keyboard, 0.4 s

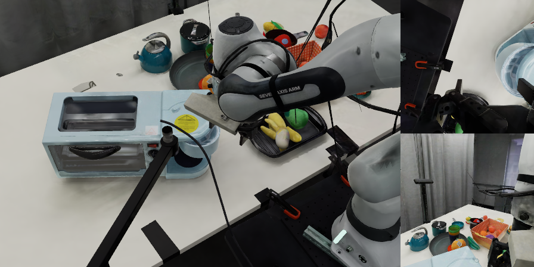R 72 886 717, 0 100 1, -81 0 58, 88. Camera 1125, 0 78 63, 100 0 0

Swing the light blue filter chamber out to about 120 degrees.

> d1 f21 s1
